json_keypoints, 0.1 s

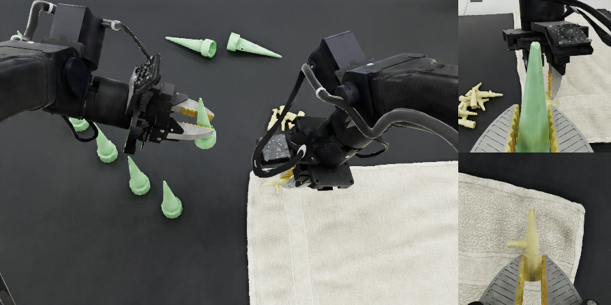R 299 -87 54, -2 43 -90, 99 15 5, 8. L 331 31 167, -10 -94 -32, -99 11 1, 17. Camera -15 1 716, 48 0 -88, -4 -100 -2
{"right": {"points": [301.3, -138.6, 162.5, 285.2, -89.4, 53.3, 313.2, -85.1, 54.8]}, "left": {"points": [343.2, 144.2, 205.8, 312.7, 33.3, 167.1, 349.3, 29.4, 166.8]}}

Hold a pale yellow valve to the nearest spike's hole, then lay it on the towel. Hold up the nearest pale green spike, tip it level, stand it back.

{"right": {"points": [295.2, -147.6, 142.3, 262.9, -103.6, 32.8, 310.3, -96.8, 32.0]}, "left": {"points": [343.1, 144.4, 205.5, 321.1, 32.1, 167.9, 340.9, 30.6, 166.0]}}
